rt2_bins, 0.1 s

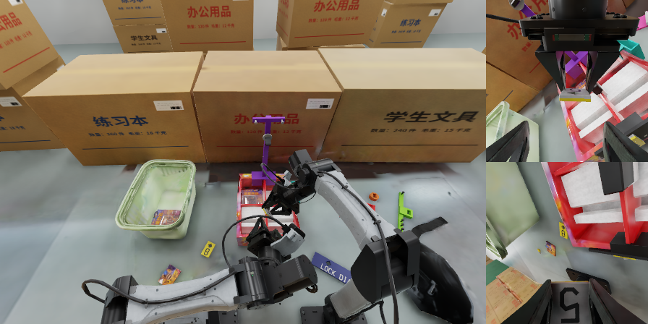R 282 -9 211, -3 67 -74, -32 -71 -63, 33. L 197 5 251, 95 -7 -31, -27 -71 -65, 62. Camera -71 69 822, 68 1 -73, -1 -100 -2

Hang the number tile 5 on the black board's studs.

0 128 128 128 128 128 128 198 128 128 128 128 128 128 94
